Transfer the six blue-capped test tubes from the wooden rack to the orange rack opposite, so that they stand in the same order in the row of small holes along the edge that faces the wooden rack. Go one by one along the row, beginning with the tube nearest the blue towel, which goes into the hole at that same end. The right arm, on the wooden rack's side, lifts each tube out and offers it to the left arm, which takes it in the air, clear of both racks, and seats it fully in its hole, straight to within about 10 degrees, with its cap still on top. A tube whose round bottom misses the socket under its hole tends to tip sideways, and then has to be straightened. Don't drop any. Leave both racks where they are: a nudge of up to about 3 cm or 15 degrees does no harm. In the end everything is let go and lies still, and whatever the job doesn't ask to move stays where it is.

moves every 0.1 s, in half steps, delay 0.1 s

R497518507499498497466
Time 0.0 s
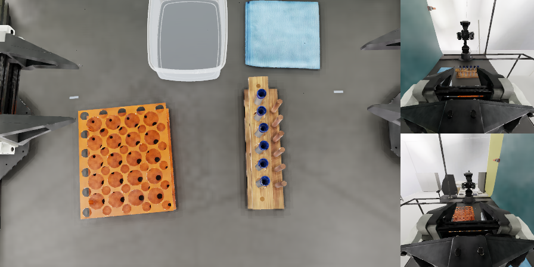C578 R542588283401488495495500600056 L457600282600503499499499400063

R494526510500498496466
R492528516504498495478
R484546524509492493495
R486554520510488491500
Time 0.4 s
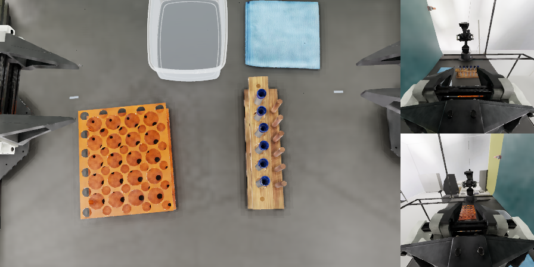C578 R541592284401488493493503600029 L457600282600503499499499400063

R482584530508482484500
R474604535508468479500
R470614546507460477500
R474604546506456479500
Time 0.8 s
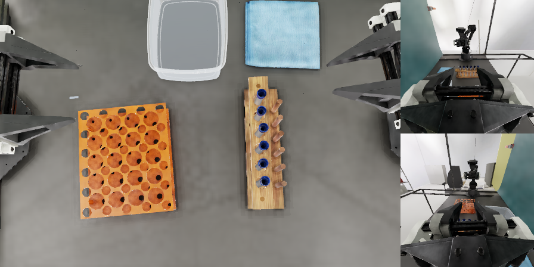C578 R536611292403503475475499597029 L457600282600503499499499400063

R478590536507452481500
R481580533509452482500
R482576531510454480500
R484566530511456483500
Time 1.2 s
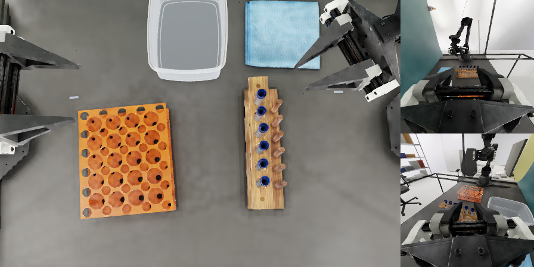C578 R532625297414515451450500587029 L457600282600503499499499400063

R487562529512460485500
R491542524510470491500
R493524519507480494500
R495508513505490498500
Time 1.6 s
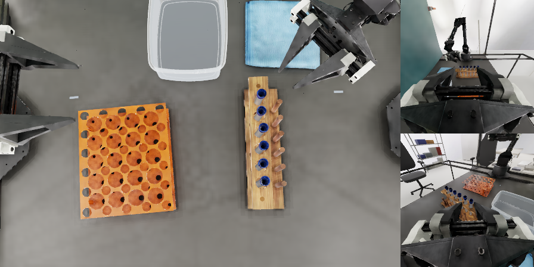C578 R530635300428525435433501574029 L457600282600503499499499400063

R496498509
R499492508
R500492506
R498490506
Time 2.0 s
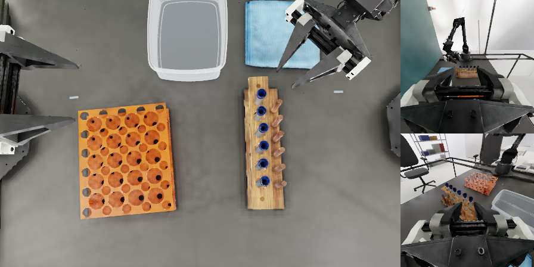C578 R530636300430526434432501573029 L457600282600503499499499400063

R498490506
R498490506
R497490507
R498490506
R498490506
R497490507
R497490507
R497490507
R498490506
R485502501
R472514494
R457522484
R450526479502502505500
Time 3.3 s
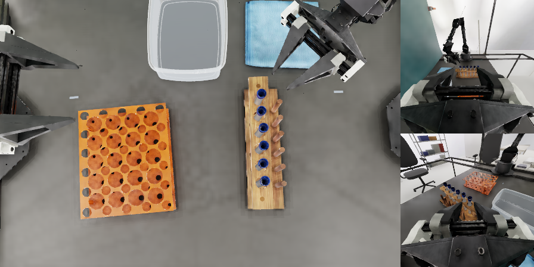C578 R527639299430526434432502573029 L457600282600503499499499400063

R453512478504502506500
R459498478
R475492488503502503471
R486488497502502505471
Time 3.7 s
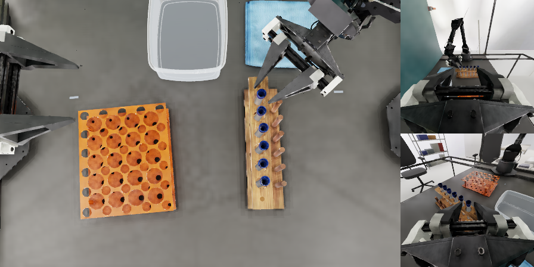C578 R520642294430526434432501573015 L457600282600503499499499400063

R493488506502502505484
R495488507503502503486
R496490505501502503486 L507512503499500502469
R496488505502502505486 L516526508499500504469
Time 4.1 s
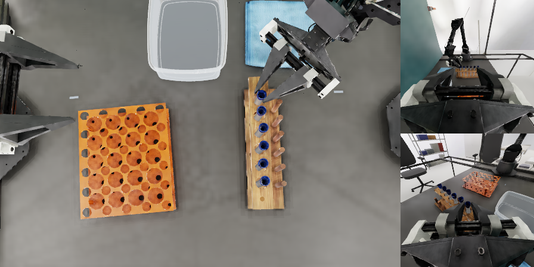C578 R520642294429526434432501573014 L457600282600503499499499400043

R496472505 L538548519500502506481
R496452505 L557566526502502507500
R496416505 L575574533505502510500
R497386503504500506490 L586574533502502511500
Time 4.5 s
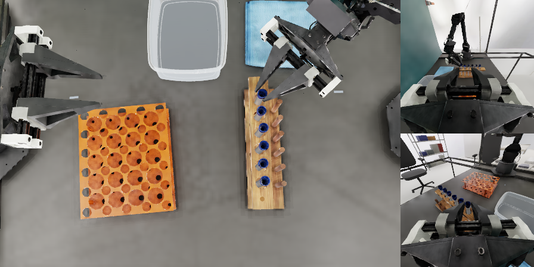C578 R520637294429526435433503574014 L466610285600507498498500400032

R497370501505498508490 L589566536499494515500
R497366501505498508490 L593562538497488518500
R467392498504500506490 L586554533498484523500
R436418495506500507490 L583548523497484525500
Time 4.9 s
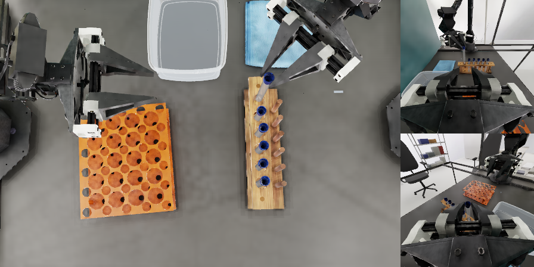C578 R519618295429526434433503574014 L481624292598520504504500400032

R403460491503500508490 L561532513497488518500
R381490491502500507490 L543516510496492511500
R401500496 L522502504496496505500
R427494496 L510492502
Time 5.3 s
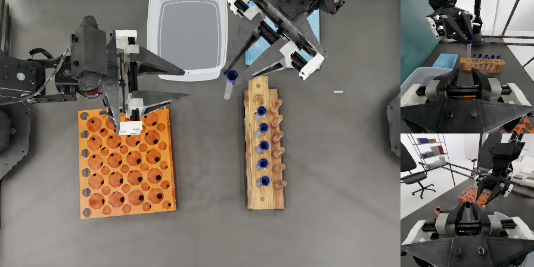C578 R502618293430527434431501573014 L489630295595530509510499400032

R461484502502504507490 L504488500
R481480506502504507490 L503484497
R490478505502502507490 L503486497
R494476504500502506490 L503484497
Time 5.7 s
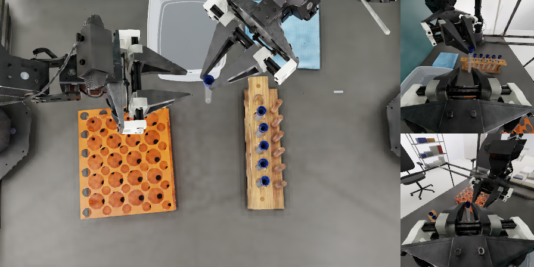C578 R497619293430527434432501573014 L490630295595531509510499400032

R495476502500502506490 L503482497
R495474502502502507490 L501484498
R495478502502500505490 L501484498
R497476503502502507490 L501484496
R497476503502502507490 L501486496
R497476501502502507490 L501484498
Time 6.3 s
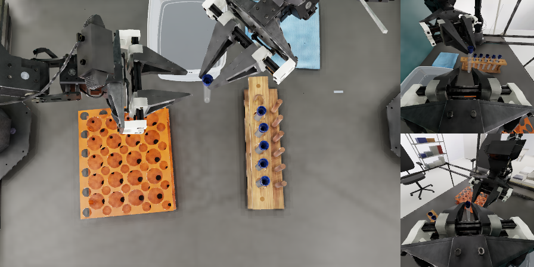C578 R497618293429526434432501574014 L490630295595531509510499400032

R497478501 L501484498
R497478501 L501484496
R497478501 L501486498
R497478501 L501486498
R497480501 L501484496
R498482499 L503484499
R498484499 L501486498
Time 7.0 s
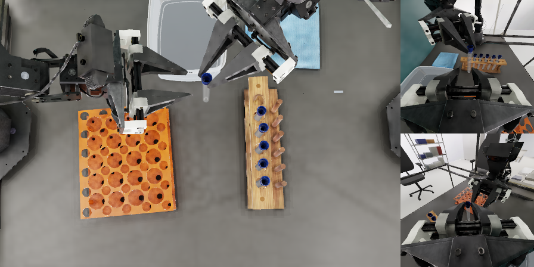C578 R497617293429526435433500574014 L490630295595531509510499400032

R500488500 L501484496
R499488502 L501484498
R499486502 L501486498
R499486502 L501484496
R498486499 L503486499
R498486499 L501486498
R499488502 L501484496
R499488502 L501484498
R499490502 L501484498
R498488499 L501484498
R499488502 L510482491
R499486502 L519476484
R498486499 L536474479
R499488502 L547474477
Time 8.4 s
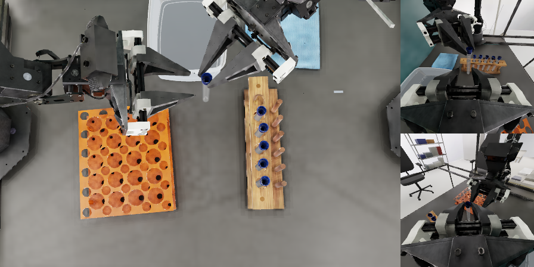C578 R497617293429526435433500574014 L493629293595531509510500400032

R500488500 L544478487
R499488502 L537480493
R498488499 L520482497499498497467
R500490500 L510482497500498496467
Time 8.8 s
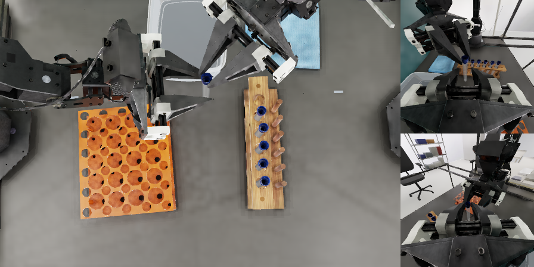C578 R497617293429526435433500574014 L499628293594531510511499401015

R499488502 L505482493500500496482
R498488499 L503482493500502496489
R499488502 L505480493500502496489
R499486502 L502484494500502496489
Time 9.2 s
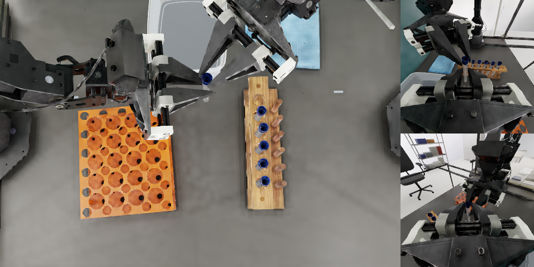C578 R497617293429526435432500574014 L499629292594531510511500401011

R497488501501500503514 L502484494
R497488501501500503514 L502484494
R499488504501500503512 L503482497
R499488502 L501482496
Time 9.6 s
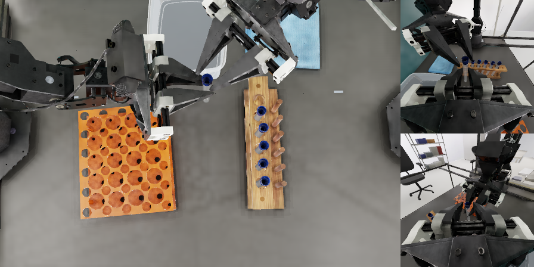C578 R497617293429526435432500574026 L499629292594531510510500401011

R515494516500502500500 L501480496
R532500529 L501480496
R571518523 L486490497499500497490
R602536513499502497500 L467500496
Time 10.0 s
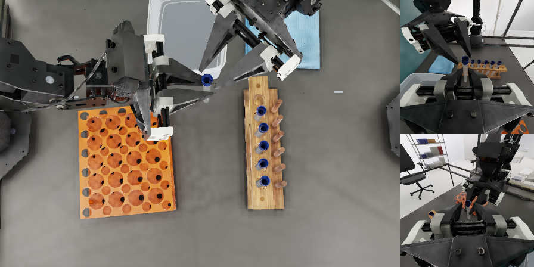C578 R501618295429526435432500574027 L499629292594532510510500401011

R620550494 L433506496
R629560483 L409510497
R601574481497500497500 L400516498
R574584485495500496500 L397524499
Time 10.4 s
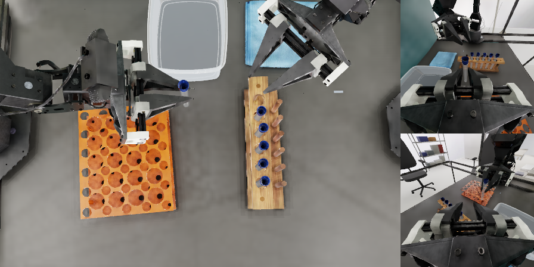C578 R522629294429526435432499574027 L484634291594532509509500400011

R542578490493500495500 L429528501
R522568493493500495500 L463530503
R510542497495502496500 L484518502
R507522498495502496500 L490508503
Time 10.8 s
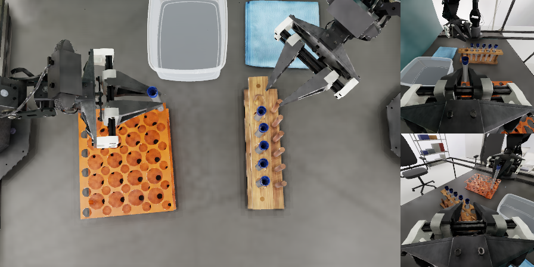C578 R525638292429526434432500573027 L478638291595531509509500400011

R506512500 L492502503
R507510498 L492500503
R506508500 L494500504
R507508498 L494498504
R508510501 L494498504
R506508500 L494498504
R507508498 L492500503
R509508499 L494500504
R506508500 L494498504
R506510500 L494498504
R507508498 L494498504
R503518493 L488506508
R498528484495500496500 L484514515
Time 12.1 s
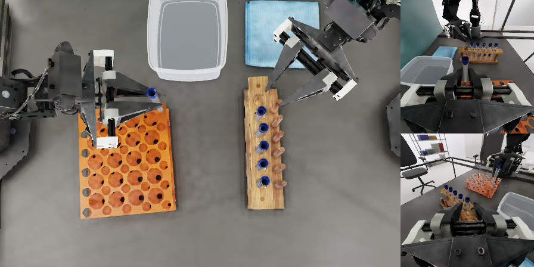C578 R525639293429526435433500574027 L477639291595530509509500400011

R484528479 L484536513
R474522473499498497500 L488556508
R474514473 L490564503
R477510476 L492564503
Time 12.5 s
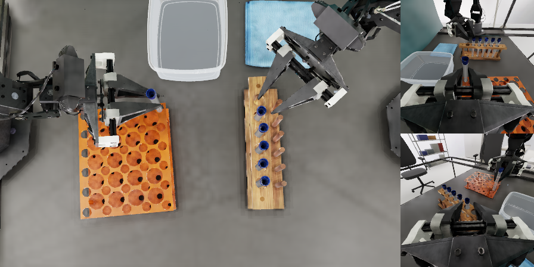C578 R521642288429526434432501573027 L476649292595531509509500400011

R489508485498500499473 L492548503
R496506494498500499473 L490536503
R500504500498500499485 L490516503
R503506499499498497487 L490506503
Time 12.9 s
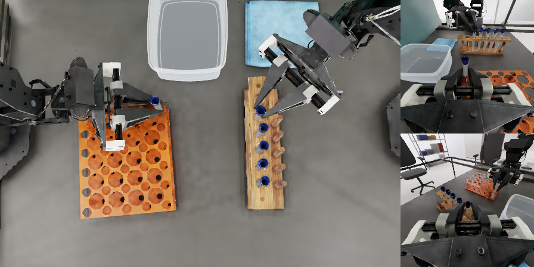C578 R520642287429526434432501574013 L477654292595530509510500400011

R502504501499500497487 L491502501499498502514
R503506499499500497487 L490502503499498504514
R503488499 L491500501499498502511
R503470499 L491498501
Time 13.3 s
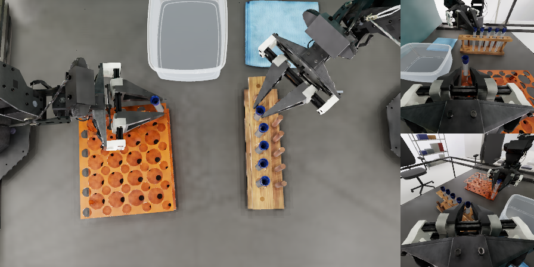C578 R519642287429526435432501574013 L476655292595531510510500401024

R503432497 L477494498
R503404499 L464492495
R503390497 L456462496
R501386498 L455436494
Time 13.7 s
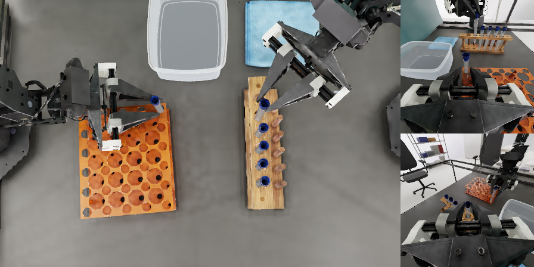C578 R520627287429526435433503574013 L473653292595531510511500401024

R472410496 L472398496499500497508
R441436492 L492376493499502497508
R407480486 L531386482
R385510486 L563404469
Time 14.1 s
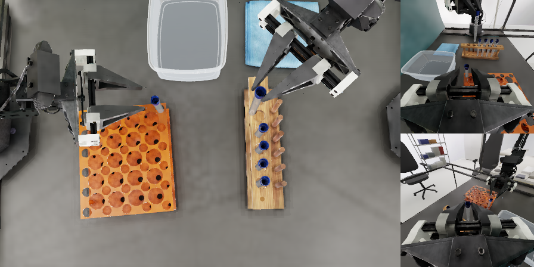C578 R511614286429526434432500573013 L471635292595530511511500401031

R403522491 L589438457
R429516494 L603458456495500496500
R461508502 L583476467494498498500
R481502504 L558480477495498496500
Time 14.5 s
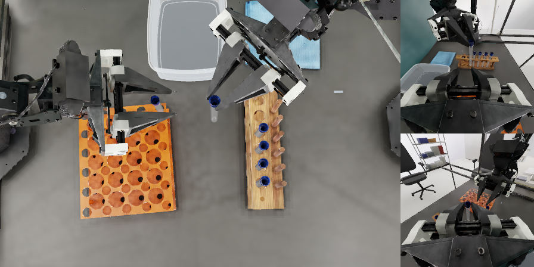C578 R498618284430526434432501573013 L488629285595531510510500401031

R492502503 L531482486495498496500
R497502503 L514486492
R495500502 L504484495
R496500500 L502484494
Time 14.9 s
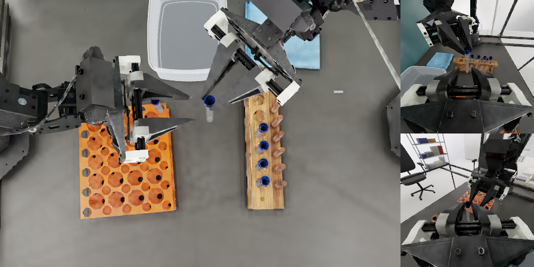C578 R498618284430526434432501573013 L491629284594531511512498401031

R497502503 L501482496
R497502503 L502484494
L502484494
R497502503 L501484496
L502484494
L502484494
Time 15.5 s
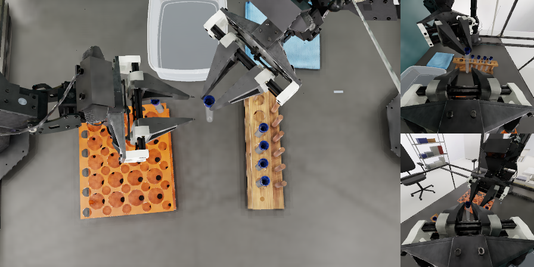C578 R497618284430526434432501573013 L491629284594531511512498401031

L502484494
L500486494
L502484494
L501482496
L500486494
L501484496
L502484494
L522484493500504496500
L541484494500504494500
L548486499
L551482502
